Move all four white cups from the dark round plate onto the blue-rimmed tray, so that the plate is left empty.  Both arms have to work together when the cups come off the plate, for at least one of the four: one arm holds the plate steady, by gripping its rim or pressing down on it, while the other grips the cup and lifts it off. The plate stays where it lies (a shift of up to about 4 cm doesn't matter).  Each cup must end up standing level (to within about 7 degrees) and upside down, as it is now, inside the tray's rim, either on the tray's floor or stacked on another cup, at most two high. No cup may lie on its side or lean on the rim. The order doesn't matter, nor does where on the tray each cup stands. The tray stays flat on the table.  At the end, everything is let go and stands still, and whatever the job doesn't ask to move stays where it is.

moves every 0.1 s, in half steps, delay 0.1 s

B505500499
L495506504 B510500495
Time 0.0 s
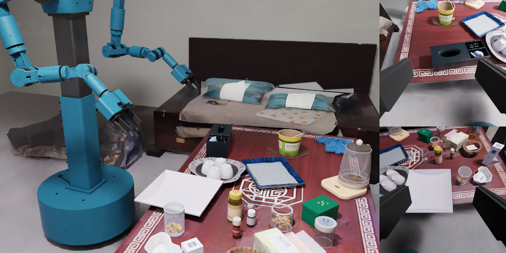C520 R446630607568568473460504409072e323589650 L511640799570566471462499407072e391592855 E500552

L495506504 B515499492
L496504502 B518499491
L496504502 B519499490
L497504503 B519498489
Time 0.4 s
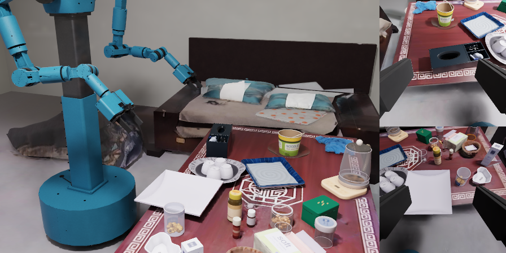C520 R448630604568568472458504409072e325589649 L515640794569566470461499408072e396592853 E500552

B519498489
B519498489
B519498489
B519498489
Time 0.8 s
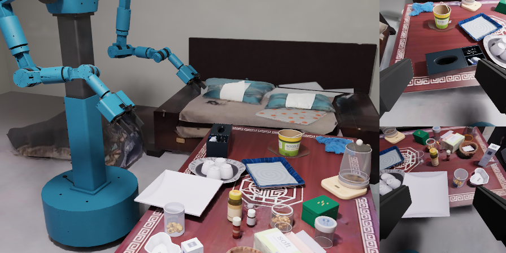C520 R449630600567568471457504410072e327589647 L520640789569566469459499409072e402592850 E500552

B519498489
B519498489
B519498489
B519498489
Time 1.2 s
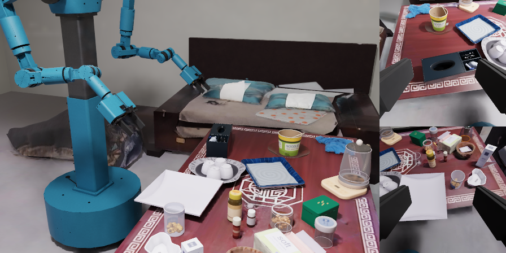C520 R451630596566568469455504411072e329589646 L525640783568566467457499410072e408592846 E500552

B519498489
B519498489
B519498489
B519498489
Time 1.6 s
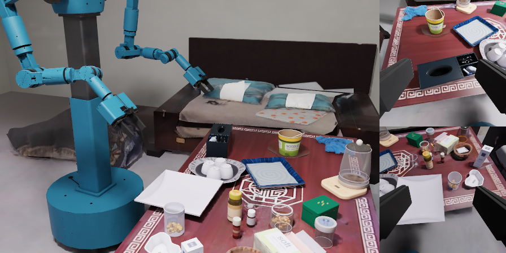C520 R452630591566568468453504412072e332589643 L531640777567566466455499411072e416592842 E500552

B519498489
B519498489
B519498489
B519498489
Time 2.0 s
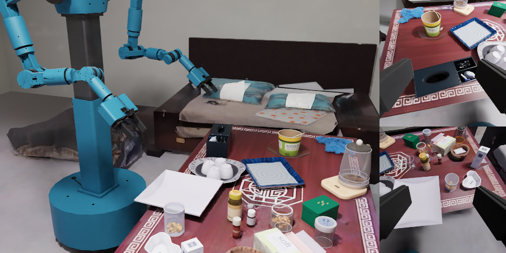C520 R453630587565568466451504413072e334589642 L535640771567566464453499412072e421592839 E500552

B519498489
B519498489
B519498489
B519498490
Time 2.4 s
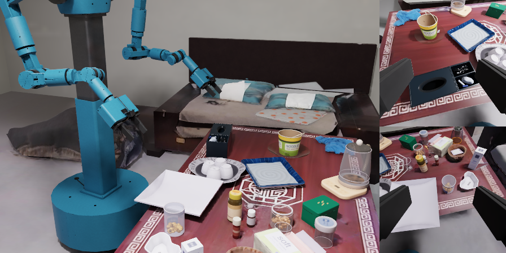C520 R454630582564568465449504414072e336589640 L540640765566566463451499413072e427592835 E500552

B519498489
B520498489
B520498489
B520498489
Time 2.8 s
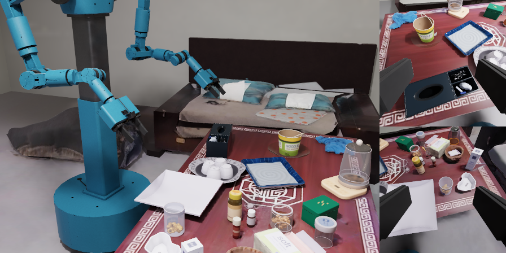C520 R455630578564568464447504415072e338589638 L545640759565566462450499414072e434592831 E500552

B519498489
B519498489
B519498489
B519498489
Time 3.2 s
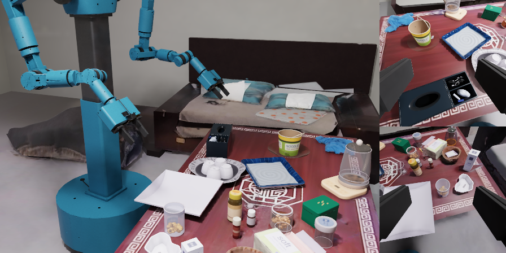C520 R455630573563568463446504416072e340589636 L549640752564566460448499415072e440592827 E500552

B519498489
B519498489
B519498489
B519498489
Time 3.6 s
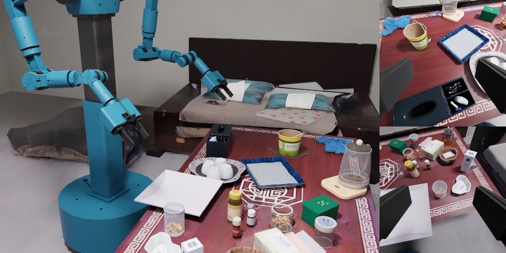C520 R456630569562568461444504417072e342589634 L554640746563566459446499416072e446592823 E500552

B519498489
B519498489
B519499489
B519499489
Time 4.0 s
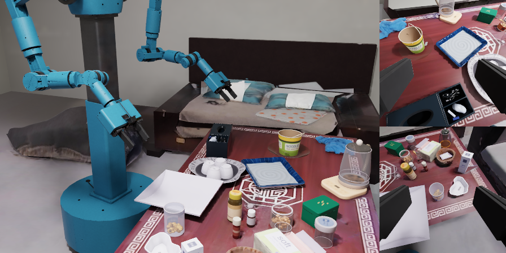C520 R457630564561568460442504418072e344589632 L558640739562566458444499417072e452592818 E500552

B519499489
B519498489
B520498489
B520498489
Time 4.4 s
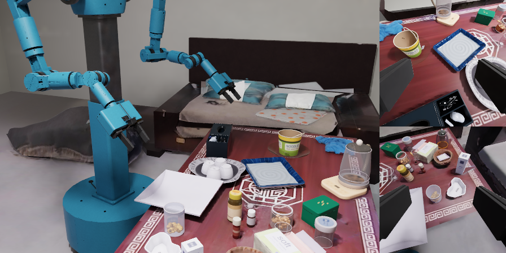C520 R457630559560568458440504420072e346589629 L563640732561566456442499418072e458592814 E500552

B520498489
B519498489
B519498489
B519498489
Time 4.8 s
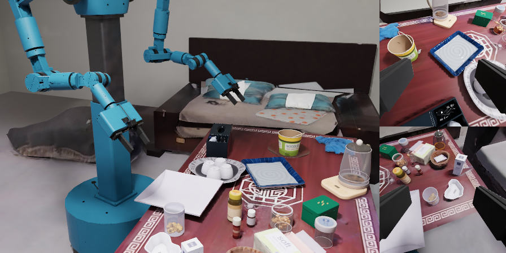C520 R458630555560568457439504421072e348589627 L566640726561566455441499419072e463592809 E500552

B519498489
B519498489
B519498489
B519498489
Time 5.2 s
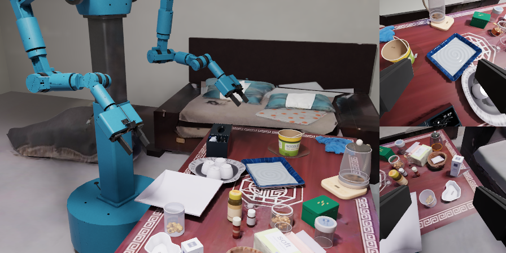C520 R458630550558568456437504422072e350589625 L570640718560566454439499421072e469592804 E500552

B519498489
B519498489
B519498489
B519498489
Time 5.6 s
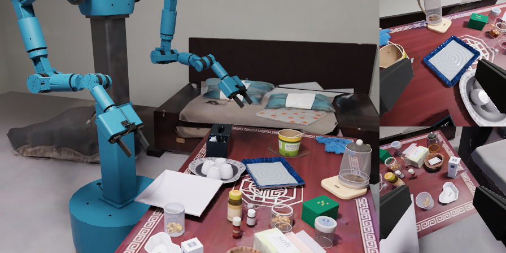C520 R458630546558568455436504424072e351589623 L574640712559566453438499422072e474592800 E500552

B520498489
B520499489
B520499489
B519499489
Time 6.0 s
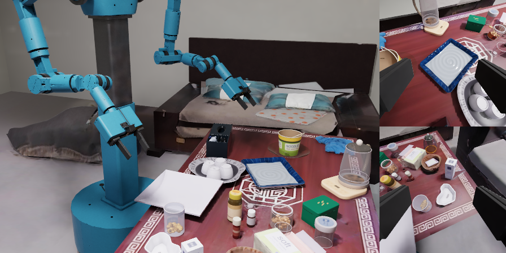C520 R458630541557568454434504425072e353589620 L578640704558566451436499423072e480592794 E500552

B519498489
B519498489
B519498489
B519498489
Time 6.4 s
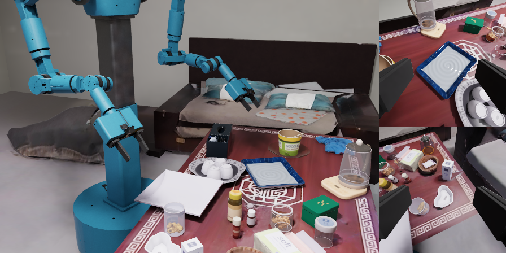C520 R458630537556568452432504426072e355589618 L581640698557566450434499425072e485592790 E500552

B519498489
B519498489
B519498489
B520498489
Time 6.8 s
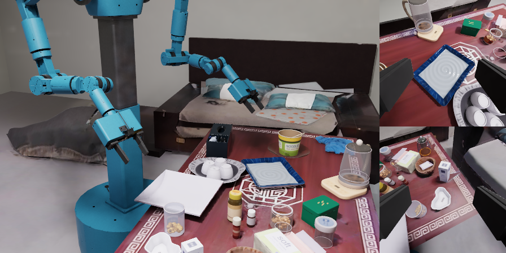C520 R458630532555568451431504428072e357589615 L584640690555566449433499426072e491592784 E500552

B520498489
B520498489
B519498489
B519499489
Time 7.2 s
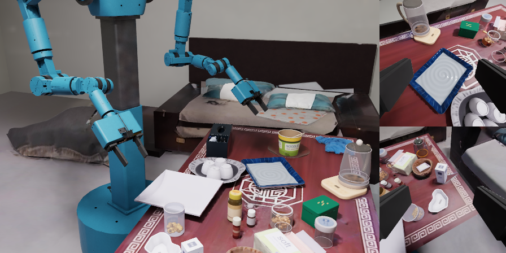C520 R458630528554568450429504429072e358589613 L587640683554566448431499427072e495592779 E500552

B519499489
B519499489
B519498489
B519498489
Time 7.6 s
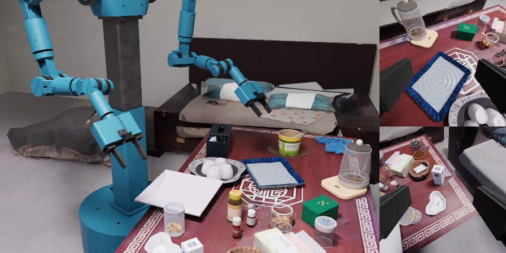C520 R458630524553568449428504431072e360589611 L590640676553566447430499429072e500592774 E500552

B519498489
B520498489
B520498489
B515499492
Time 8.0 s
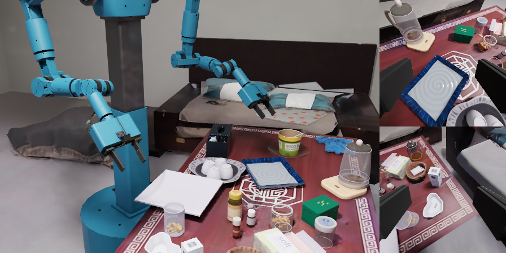C520 R457630519552568448426504432072e361589609 L593640669552566446428499430072e505592769 E500552

B510499495
hold
hold
hold
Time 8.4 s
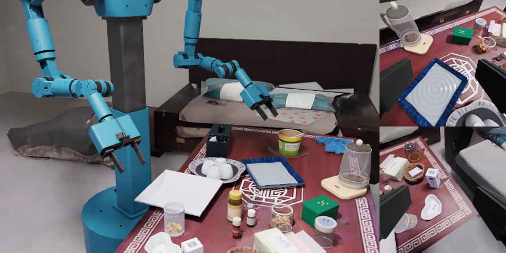C520 R457630517551568448426504433072e361589607 L594640666552566445428499431072e508592767 E500552

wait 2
R506500520500494500495 L490500502504506501500
R514502541500486500495 L479500505510512501500
R522508570499476501493e451494484 L472498509516516501500
R528512593499470504493e441492475 L464498512518520504500
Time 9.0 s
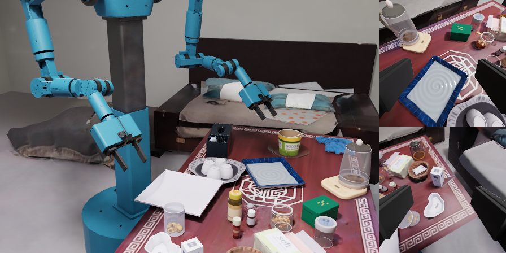C520 R461630526556568453433504426065e358589607 L590640667547570446423503437072e512592769 E500552

R528516610499464504493 L461498512518522504500
R536512619499460504493 L462498511520522502500
R536514622499460504493e465486470 L462498511520522502500
R539512622500460503493e471482456 L462496511520522502500
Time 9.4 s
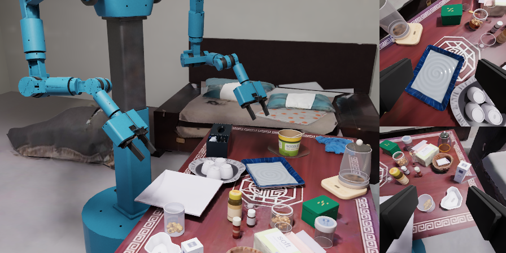C520 R469634554566570472460501408052e349587603 L580641671535581452412510453072e520590773 E500552

R533514619499458504493 L462496511521522504500
R536512619497460503493 L463496509518522504500
R537514621499460501493 L462496511518522504500
R539514625500460503493e520476439 L461498512520522502500
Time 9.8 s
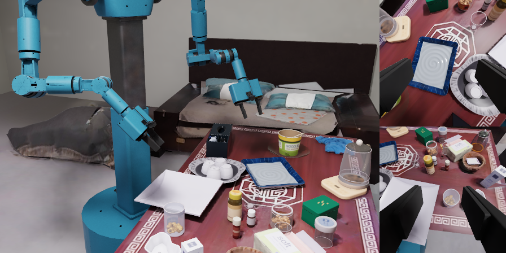C520 R477636578570570491486501401042e349585596 L572641673526588459406513468072e527588773 E500552

R536512619499460504493e535472434 L462496511520522502500
R537510618497458503493 L462496511518522504500
R537512618497460503493 L463498510518522504500
R539512619497460503493 L462498511521522504500
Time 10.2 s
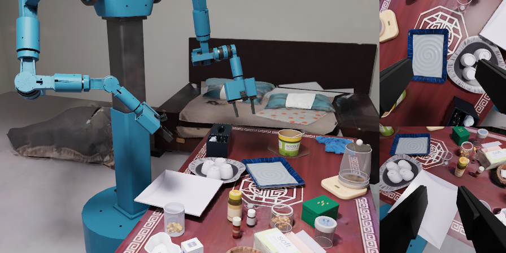C520 R484639604568572511516500401031e358579584 L564640676517594469402514487072e533586770 E500552

R537510618497460503493e592460446 L463496510518522504500
R539510619499460501493e608452450 L462496511518522504500
R540510615499460501493 L464496512520520502500
R540512618497458503493 L461496510519522504500
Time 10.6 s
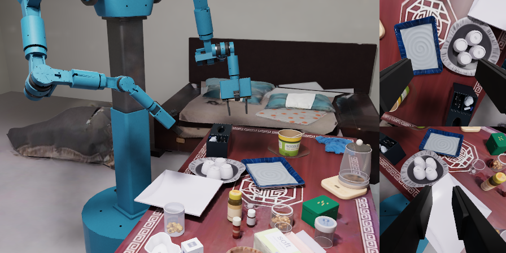C520 R492642630560574531545500411020e379571577 L556640679511598482401512505072e538585764 E500552

R540508618497466503493 L462498508519522504500
R540510618496472502493 L462498511520522502500
R540510623500484500495 L461496510518522504500
R540510623500496500495e572504582 L462496511518522504500
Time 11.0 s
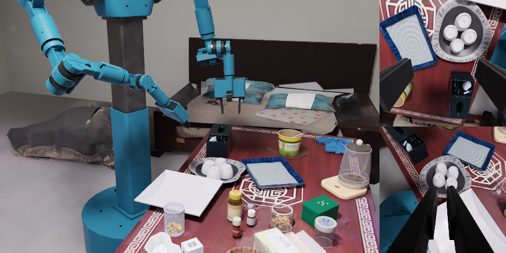C520 R502645655552575541562499422008e402565582 L547640682506600496403507523072e540584757 E500552

R534508612500498500495e563502579 L463498509518520504500
R529506597 L465498508518520504500
R523502569 L475498506513516501500
R513502548 L482498505507510501500
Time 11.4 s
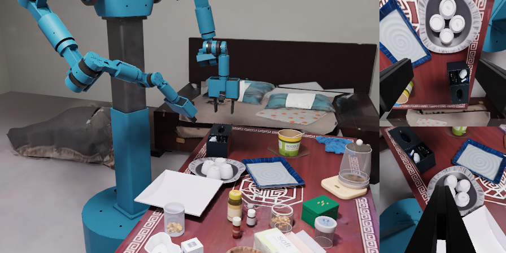C520 R508646677552574542563499423000e412565596 L540639685505600508407501537072e541583751 E500552

R506500525e522486512 L490498502504504501500
R502500507e517486497
hold
hold
